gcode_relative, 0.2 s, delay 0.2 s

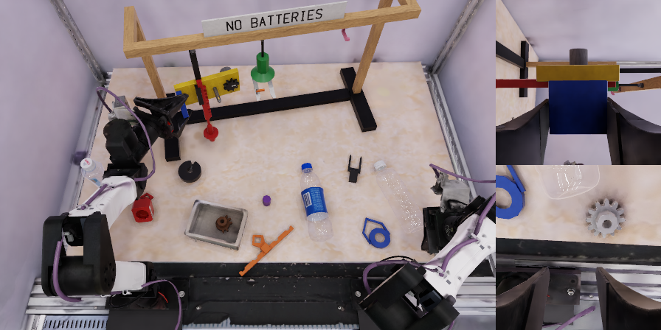R 99 -396 102, 33 4 -94, 5 -100 -3, 46. L 404 205 265, 90 -43 0, 1 0 100, 50. Camera -157 16 960, 49 4 -87, 1 -100 -4

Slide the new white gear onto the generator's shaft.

T1 G91 G1 X-0.6 Y-6.2 Z-1.2 A-0.1 B0.4 C-0.3 S46.1
T2 G91 G1 X0.0 Y0.0 Z0.0 A0.0 B0.0 C0.0 S7.6
